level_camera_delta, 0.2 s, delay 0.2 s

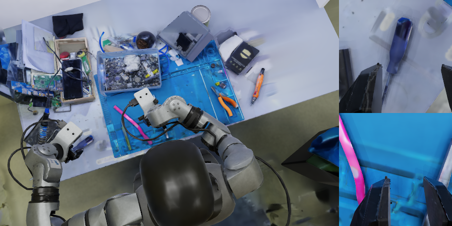R -59 1006 196, -20 97 16, 85 9 51, 26. L -285 952 96, 22 94 27, 78 -1 -63, 47. Camera 1045, 0 98 20, 100 0 0

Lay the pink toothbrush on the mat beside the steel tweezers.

R462485491500480492508 L500500500500500500499
